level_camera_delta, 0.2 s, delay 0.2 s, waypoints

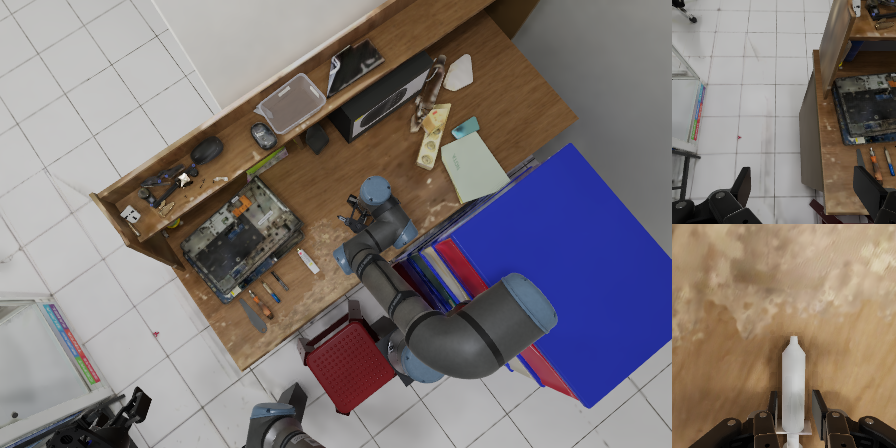R 102 1310 252, -1 100 0, -89 -1 46, 34. L -455 925 -236, -26 88 40, 81 -3 59, 87. Camera 1345, 0 99 16, 100 0 0

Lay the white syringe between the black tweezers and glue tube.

R501519500500501500499 L500500500500500500501
